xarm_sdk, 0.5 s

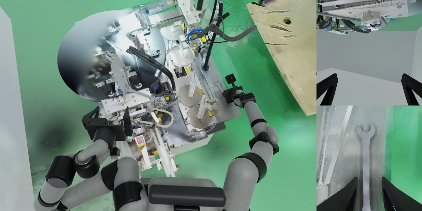R 576 -281 28, 51 24 -83, 41 -91 -1, 33. L 242 215 575, 93 -4 -37, 1 100 -7, 89. Camera -38 58 1284, 39 3 -92, 3 -100 -1
right.set_servo_cartesian([576.3, -281.0, 27.6, -179.1, -34.1, 23.6])
right.set_gripper_position(314)
left.set_servo_cartesian([242.0, 215.3, 575.4, -168.6, 67.9, -170.3])
left.set_gripper_position(840)

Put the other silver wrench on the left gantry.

right.set_servo_cartesian([577.7, -275.7, 27.4, -178.7, -34.3, 24.1])
right.set_gripper_position(309)
